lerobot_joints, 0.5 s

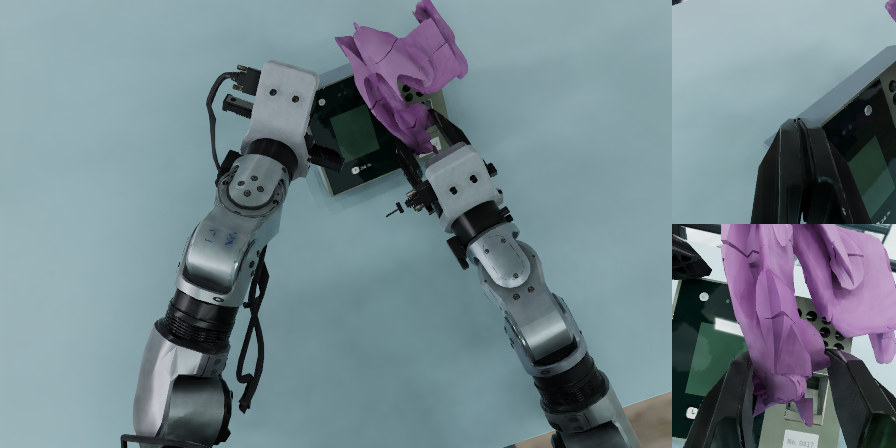R joints -21 -13 4 -21 7 34 5, 370 -124 112, 96 21 -19, 23 -96 12, 36. L joints -72 18 -31 24 -44 46 5, 441 -29 118, 72 -49 -49, -57 -82 0, 0. Camera 168 18 847, 18 -5 -98, -27 -96 0
{"right_j1.pos": -20.8, "right_j2.pos": -13.4, "right_j3.pos": 3.8, "right_j4.pos": -21.3, "right_j5.pos": 6.8, "right_j6.pos": 33.6, "right_j7.pos": 4.8, "right_grip.pos": 44, "left_j1.pos": -71.6, "left_j2.pos": 18.3, "left_j3.pos": -30.9, "left_j4.pos": 24.4, "left_j5.pos": -44.3, "left_j6.pos": 45.6, "left_j7.pos": 5.1, "left_grip.pos": 0}

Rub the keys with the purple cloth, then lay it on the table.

{"right_j1.pos": -20.8, "right_j2.pos": -13.4, "right_j3.pos": 3.8, "right_j4.pos": -21.3, "right_j5.pos": 6.8, "right_j6.pos": 33.6, "right_j7.pos": 4.8, "right_grip.pos": 0, "left_j1.pos": -70.7, "left_j2.pos": 23.4, "left_j3.pos": -25.8, "left_j4.pos": 14.8, "left_j5.pos": -48.8, "left_j6.pos": 52.6, "left_j7.pos": 9.7, "left_grip.pos": 0}
